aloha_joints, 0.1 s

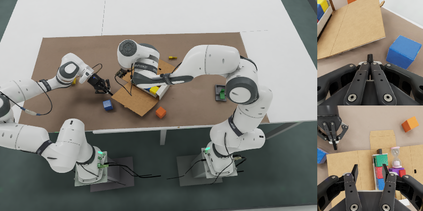R joints -11 20 74 -103 -41 123 30, 405 139 239, 36 18 -92, 73 -66 15, 50. L joints 78 66 -80 -132 16 109 106, 374 272 40, -49 -68 -54, -81 59 -1, 1. Camera -234 -6 1111, 43 -3 -90, -5 -100 1
[1.362, 1.155, -1.397, -2.305, 0.274, 1.910, 1.843, 0.01, -0.184, 0.351, 1.284, -1.799, -0.709, 2.140, 0.523, 0.57]

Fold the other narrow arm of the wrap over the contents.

[1.364, 1.151, -1.395, -2.307, 0.277, 1.909, 1.838, 0.00, -0.222, 0.353, 1.303, -1.819, -0.739, 2.204, 0.416, 0.57]
